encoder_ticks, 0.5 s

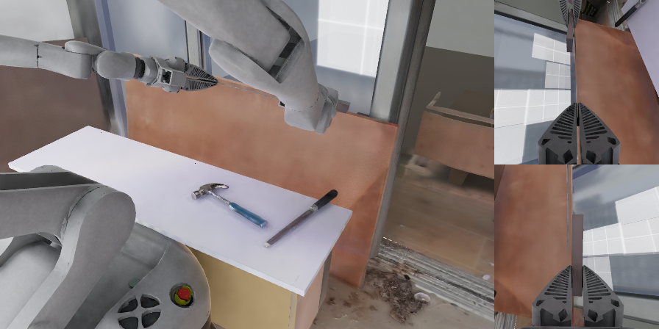R joints -25 -55 -60 -68 -16 3 -17, 706 -337 290, 92 20 -33, 35 -7 94, 25. L joints 34 30 52 -89 48 18 -4, 662 20 304, 86 -38 -35, -35 6 -93, 2. Camera -325 -687 747, 73 43 -52, 51 -86 0
1768,1425,1365,1273,1862,2077,1855,25,2438,2394,2634,1039,2599,2257,1999,2

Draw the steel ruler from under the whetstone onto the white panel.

1770,1430,1366,1271,1861,2058,1861,22,2465,2420,2621,1015,2587,2255,2005,0
